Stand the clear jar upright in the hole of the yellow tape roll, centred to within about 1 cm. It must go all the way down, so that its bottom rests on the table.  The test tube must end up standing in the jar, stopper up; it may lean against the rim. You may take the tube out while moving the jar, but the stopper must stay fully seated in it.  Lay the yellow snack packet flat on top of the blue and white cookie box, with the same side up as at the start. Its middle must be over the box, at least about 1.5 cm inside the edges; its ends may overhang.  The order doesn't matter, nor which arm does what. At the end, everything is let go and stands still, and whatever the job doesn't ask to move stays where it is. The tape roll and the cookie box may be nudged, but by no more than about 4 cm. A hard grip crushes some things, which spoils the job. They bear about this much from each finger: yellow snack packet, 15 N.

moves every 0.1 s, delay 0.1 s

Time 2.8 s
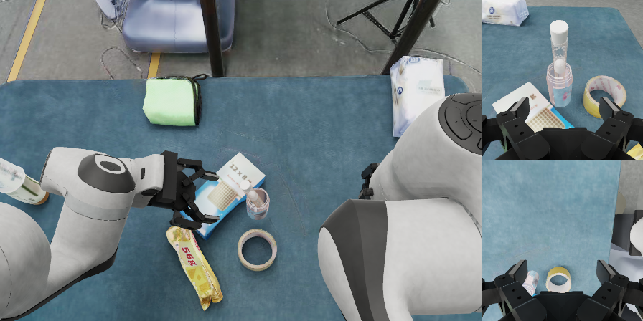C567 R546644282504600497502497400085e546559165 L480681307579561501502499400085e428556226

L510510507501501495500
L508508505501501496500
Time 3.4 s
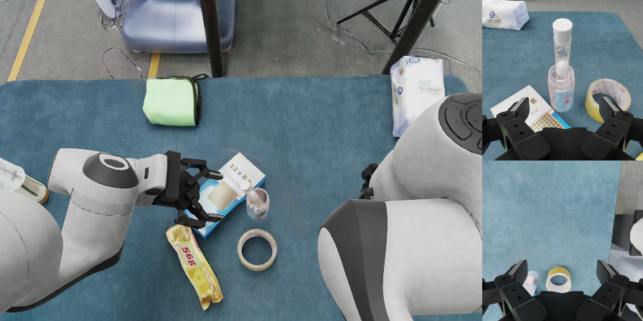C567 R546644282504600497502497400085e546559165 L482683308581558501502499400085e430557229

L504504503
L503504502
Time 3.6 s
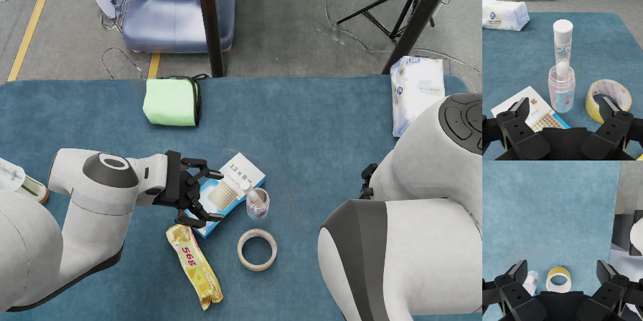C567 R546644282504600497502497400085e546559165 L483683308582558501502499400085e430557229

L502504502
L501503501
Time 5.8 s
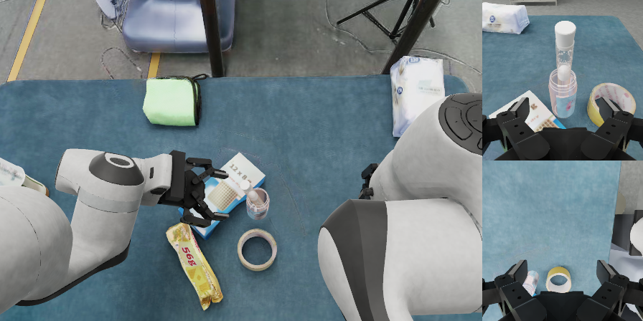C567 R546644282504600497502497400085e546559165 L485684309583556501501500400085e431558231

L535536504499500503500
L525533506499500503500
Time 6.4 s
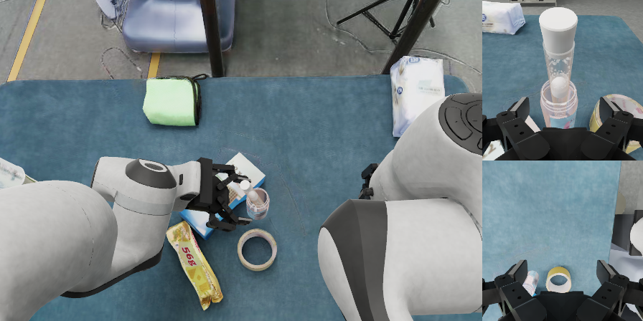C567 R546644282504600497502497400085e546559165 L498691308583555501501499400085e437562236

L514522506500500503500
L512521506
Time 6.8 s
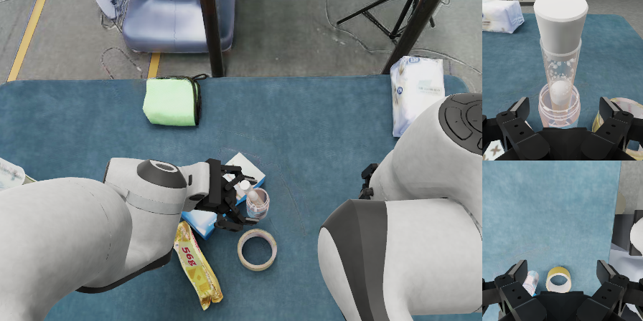C567 R546644282504600497502497400085e546559165 L502693308583555500501499400085e439563238

L510520506
L508519505
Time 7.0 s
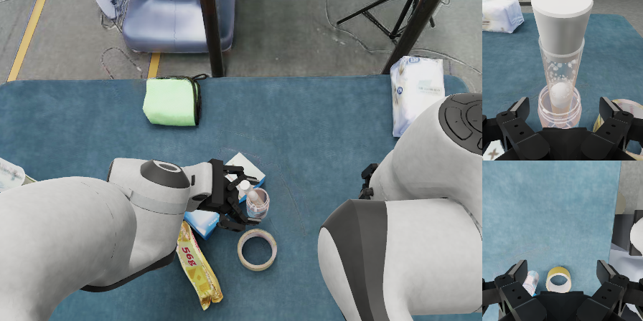C567 R546644282504600497502497400085e546559165 L503694308583555500501499400085e439564239

L506518505
L504516505
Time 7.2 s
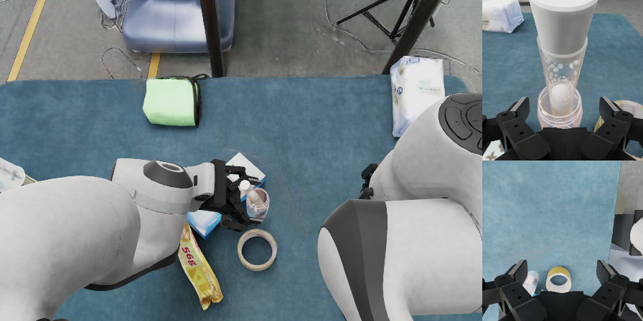C567 R546644282504600497502497400085e546559165 L504694308583555500501499400085e440564240

L503515505
L503514505
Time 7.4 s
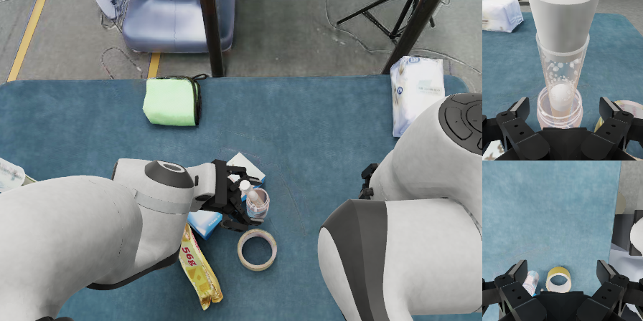C567 R546644282504600497502497400085e546559165 L504695308583555500501498400085e440565240

L503514504
L503513503
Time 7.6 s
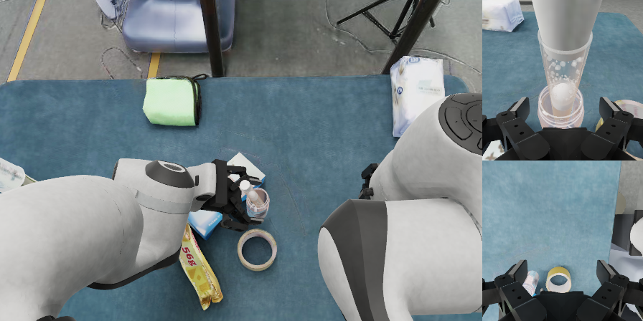C567 R546644282504600497502497400085e546559165 L505695309583556501502499400085e441565240

L502510503
L500506502
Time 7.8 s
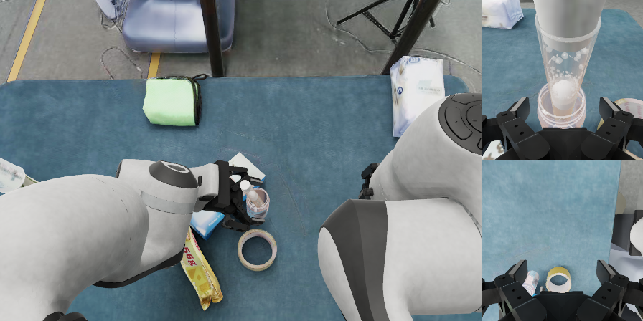C567 R546644282504600497502497400085e546559165 L505698309582557501501499400085e442566241

L499501502
L498498502
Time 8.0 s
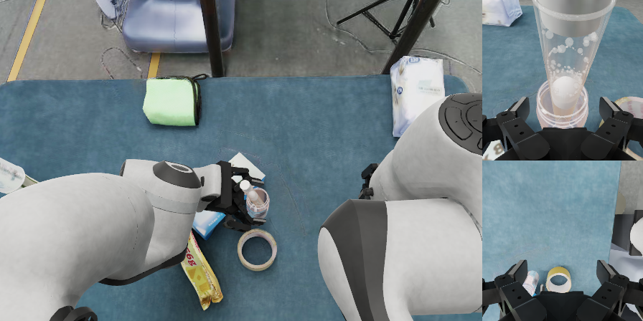C567 R546644282504600497502497400085e546559165 L506699309582558500501499400085e443567242

L498496500
L499496499
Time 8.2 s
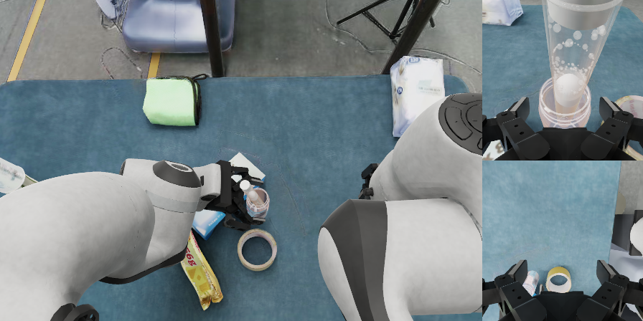C567 R546644282504600497502497400085e546559165 L505699310582558501502499400085e443567242

L500496498
L500496497
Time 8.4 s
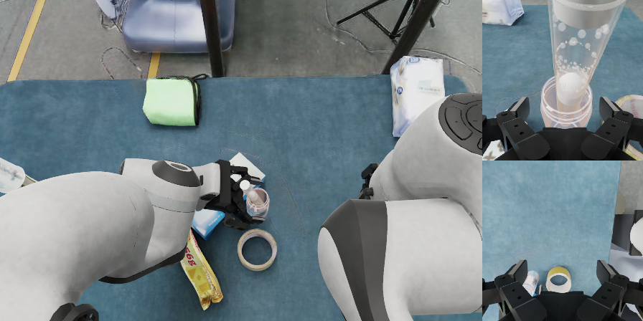C567 R546644282504600497502497400085e546559165 L505699310582558501502499400085e443567242

L500496498
L500496498
L499497498
L499497498
L499497498
L499497498
L499498497
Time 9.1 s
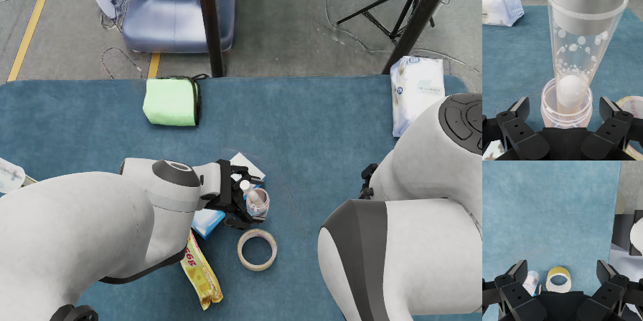C567 R546644282504600497502497400085e546559165 L505699310582558501502499400085e443567242

L499499497
L499500497
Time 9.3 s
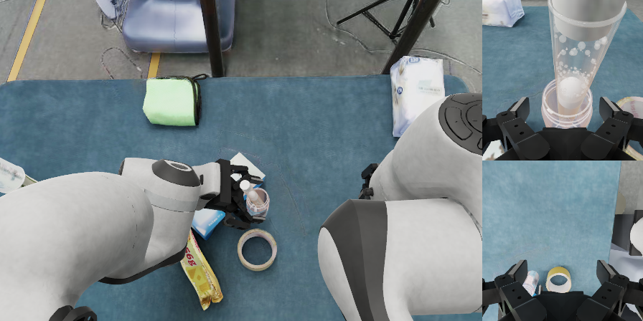C567 R546644282504600497502497400085e546559165 L505698310582558501502499400085e443567242

L499500497
hold
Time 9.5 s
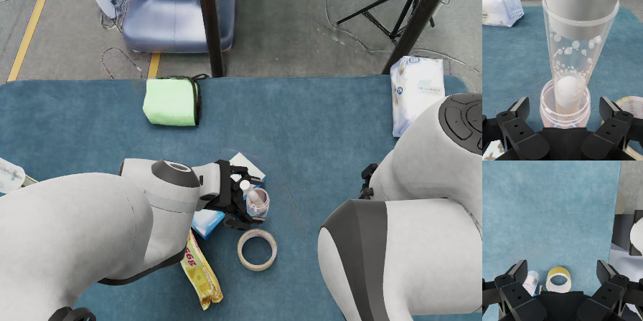C567 R546644282504600497502497400085e546559165 L505698310582558501502499400085e442566242

hold
hold
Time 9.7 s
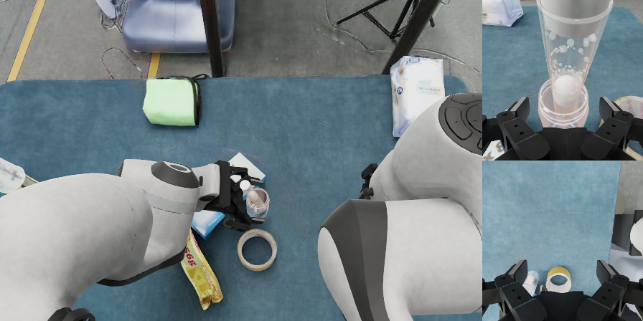C567 R546644282504600497502497400085e546559165 L505698309582558501502499400085e442566242

hold
hold
L500500501500500500460
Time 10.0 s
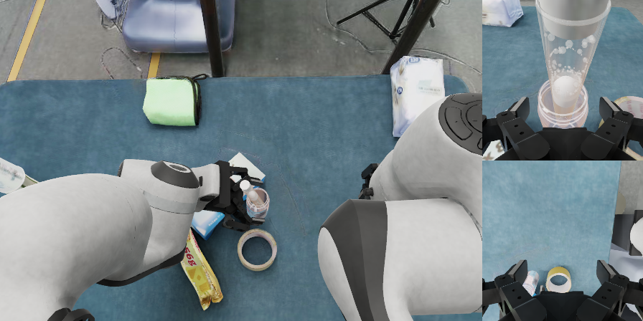C567 R546644282504600497502497400085e546559165 L505698309582557501502499400085e442566242

L500500501500500500460
L500500501500500500460
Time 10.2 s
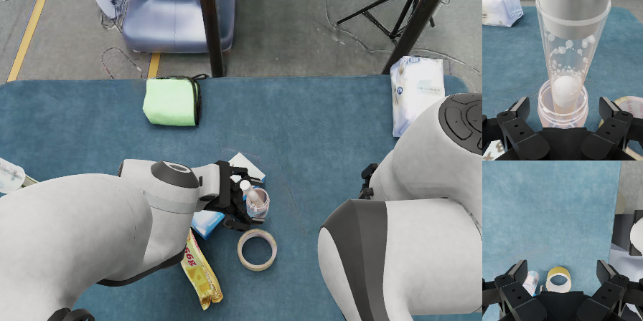C567 R546644282504600497502497400085e546559165 L505698309582557501502499400077e442566242

L500500501500500500460
L500500501500500500460
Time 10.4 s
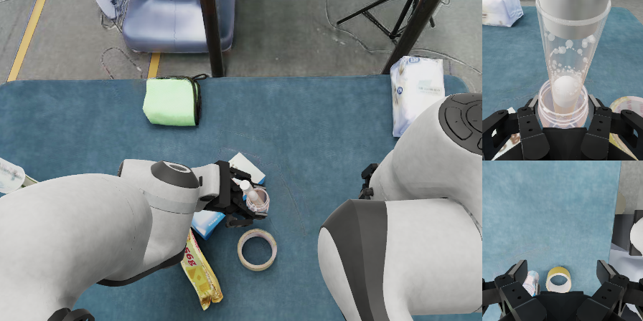C567 R546644282504600497502497400085e546559165 L505698309582557501502499400053e442566242

L500500501500500500460
L500500501500500500460
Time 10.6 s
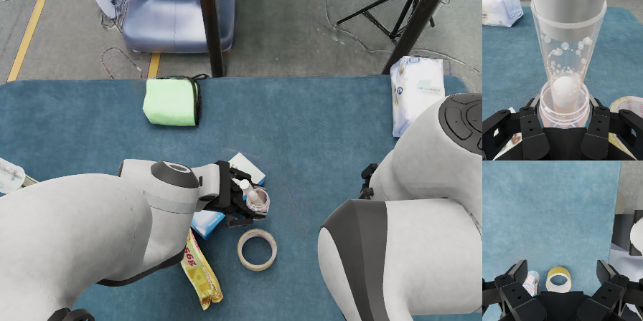C567 R546644282504600497502497400085e546559165 L505698309582557501502499400051e442566242

L500500501500500500460
hold
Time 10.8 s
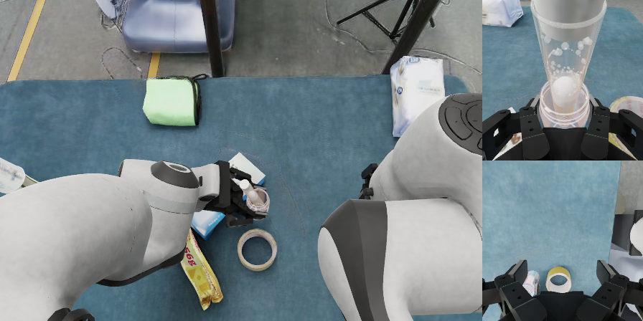C567 R546644282504600497502497400085e546559165 L505698309582557501502499400051e442566241

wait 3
L500492501
L500484501
L500471501
L500460500
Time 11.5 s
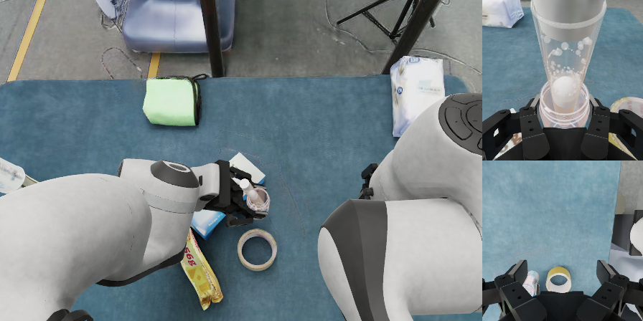C567 R546644282504600497502497400085e546559165 L505697310582557501502499400051e442566241

L499449493
L498442485
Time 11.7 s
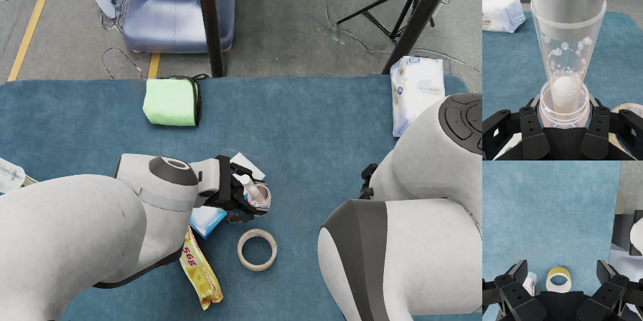C567 R546644282504600497502497400085e546559165 L506694310582557501501500400051e441565239

L496451470
L496461457
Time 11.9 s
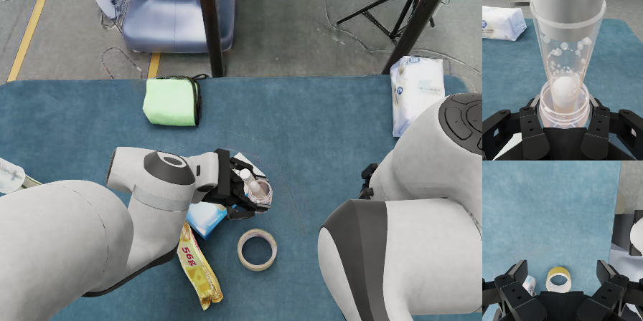C567 R546644282504600497502497400085e546559165 L506684310583556501501500400051e438560233

L496475454
L497488449
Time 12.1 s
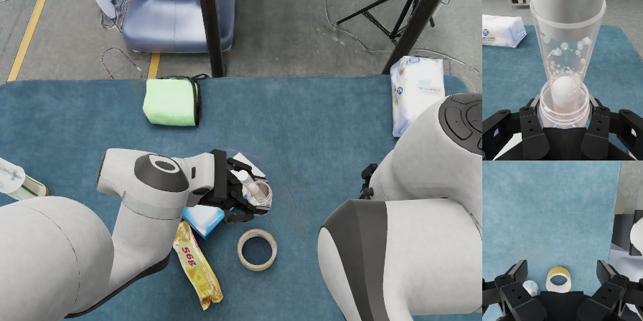C567 R546644282504600497502497400085e546559165 L505678305583555501502500400051e434557227

L498496451
L499499456
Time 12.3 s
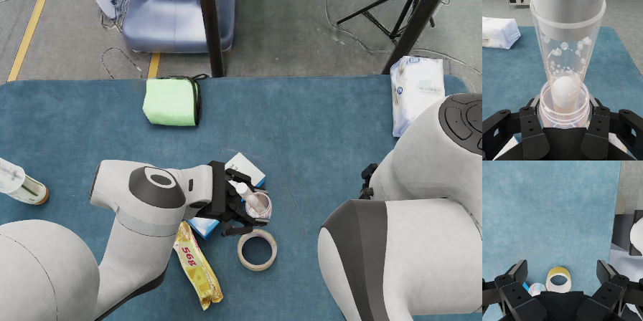C567 R546644282504600497502497400085e546559165 L505677298583556500501500400051e432555221

L500499468
L501503477
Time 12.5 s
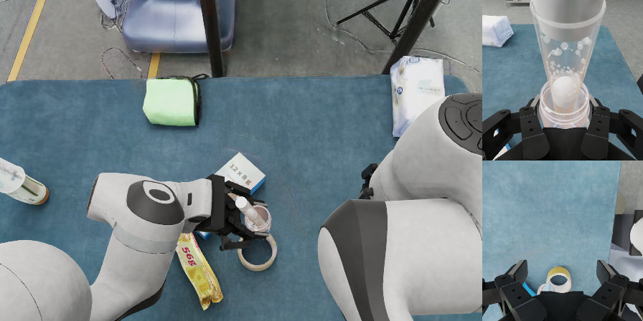C567 R546644282504600497502497400085e546559165 L504677292582557499500498400051e431554218

L501506484
L501509488
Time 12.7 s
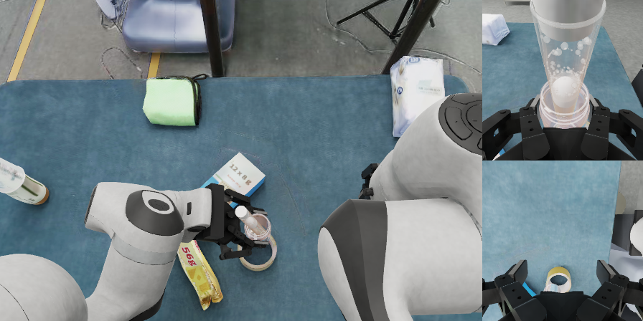C567 R546644282504600497502497400085e546559165 L504677289582557499500498400051e430553216

L501510490
L502509492
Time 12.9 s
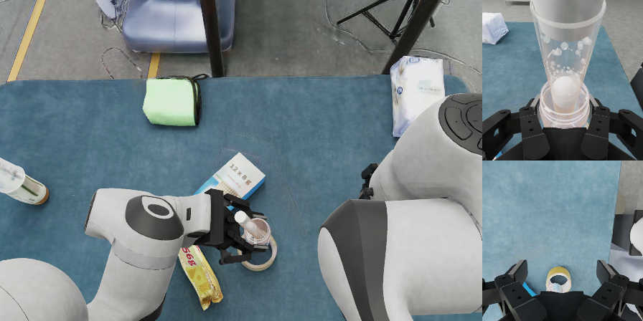C567 R546644282504600497502497400085e546559165 L504679287582557499501497400051e430553216

L502509493
L503509494
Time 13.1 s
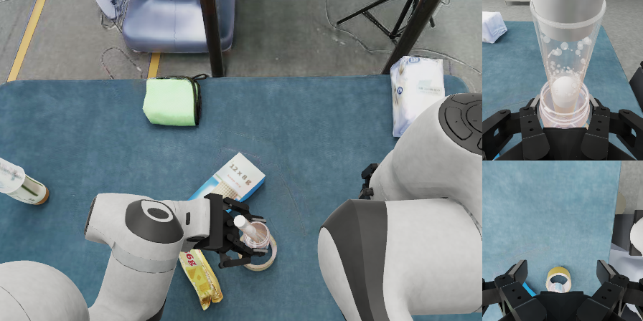C567 R546644282504600497502497400085e546559165 L503680285582557499501498400051e430553216

L503510494
L503511495
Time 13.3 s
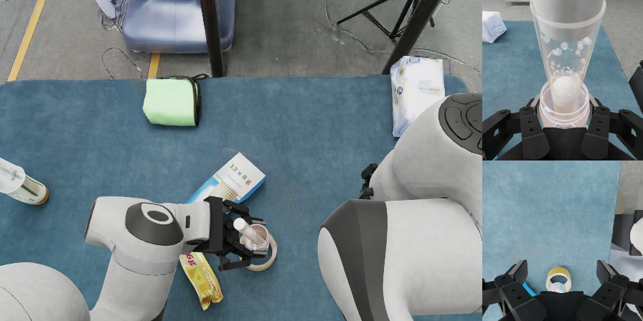C567 R546644282504600497502497400085e546559165 L503681285582557500501498400051e430553216

L503509497
L503508499
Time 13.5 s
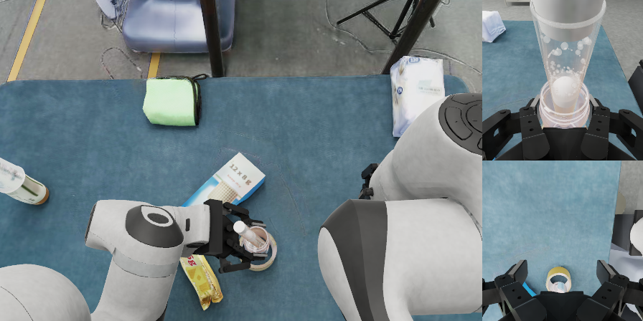C567 R546644282504600497502497400085e546559165 L503681283583556500501498400051e430553215

L503507501
L504506501
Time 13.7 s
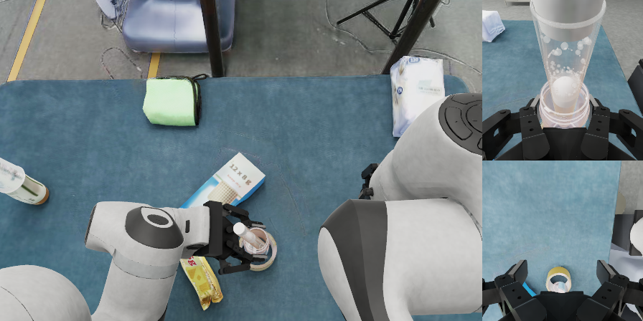C567 R546644282504600497502497400085e546559165 L503682283583556500501498400051e430553215

L504506501
L504506501
L503506501
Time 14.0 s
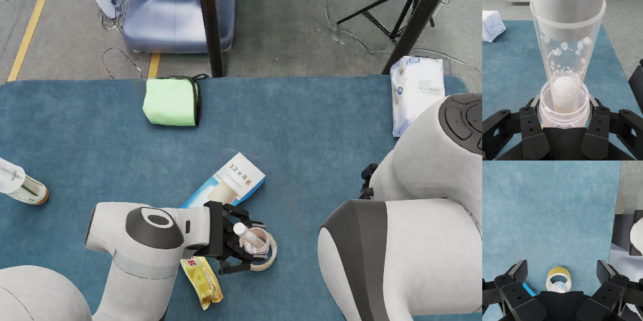C567 R546644282504600497502497400085e546559165 L503682283582557500502499400051e430553215

L502505501
L501503502
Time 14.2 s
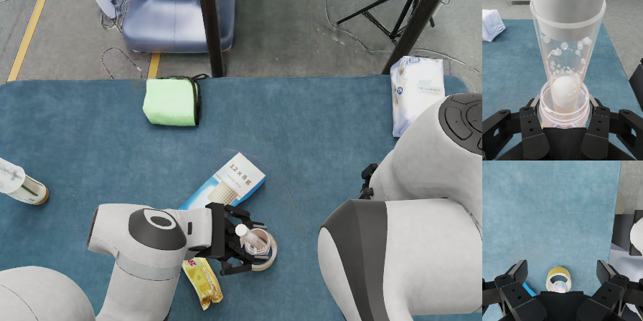C567 R546644282504600497502497400085e546559165 L504683283582557501502499400051e431553216

L501501503
L501499504
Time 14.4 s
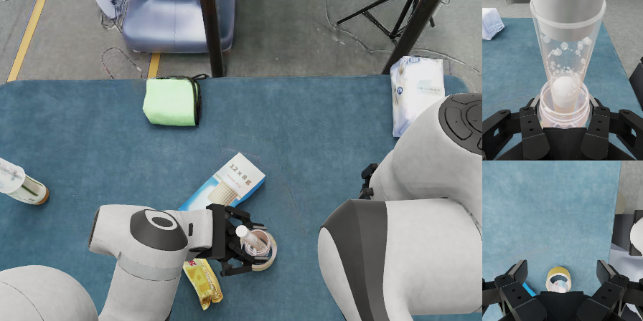C567 R546644282504600497502497400085e546559165 L504683282582558501501499400051e431553216

L501498504
L501498503
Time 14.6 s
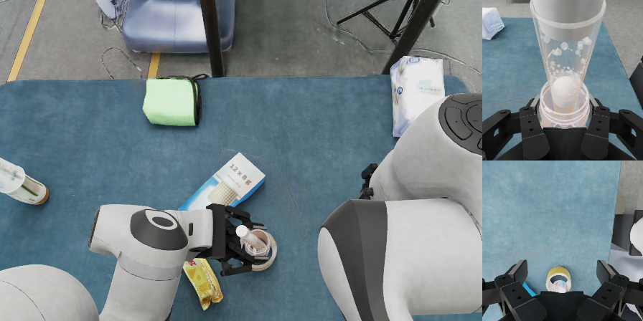C567 R546644282504600497502497400085e546559165 L504684283582558501502499400051e431553216

L501499502
hold
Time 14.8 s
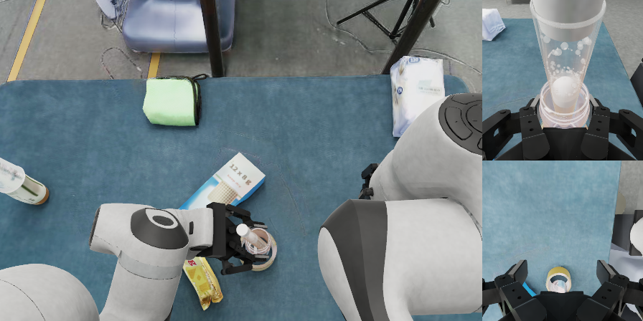C567 R546644282504600497502497400085e546559165 L504683283582557501502499400051e431553216

hold
hold
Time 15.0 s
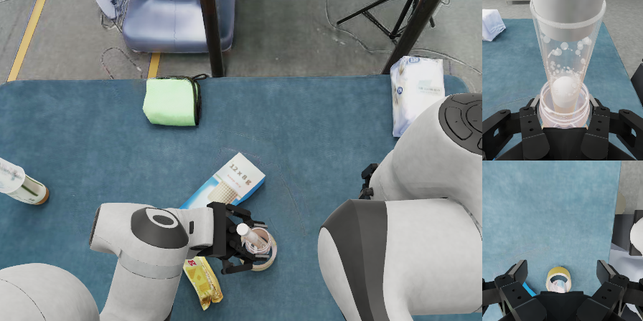C567 R546644282504600497502497400085e546559165 L504683283582557501502499400051e431553217

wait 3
L500502500
L500505501
L501508501
L501510501
L501509501
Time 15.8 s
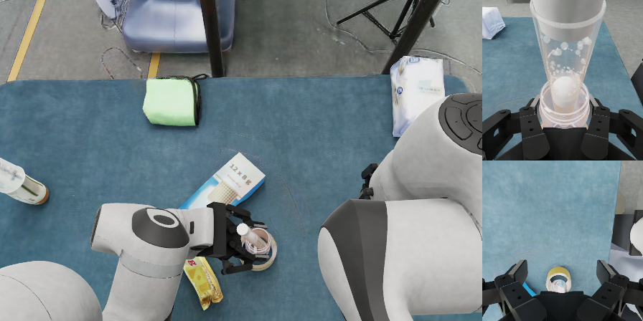C567 R546644282504600497502497400085e546559165 L504684283582558501502499400051e431554217

L502509501
L502509502
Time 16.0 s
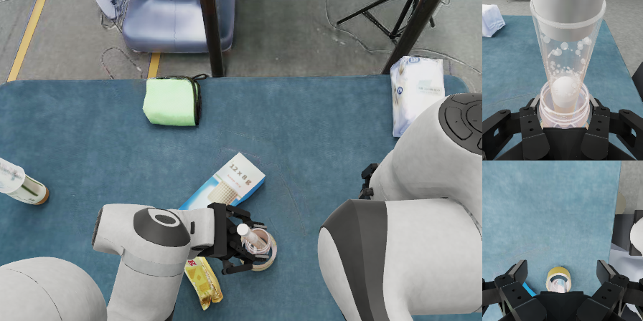C567 R546644282504600497502497400085e546559165 L504686284582558501502498400051e432554219

L502508502
L502509501
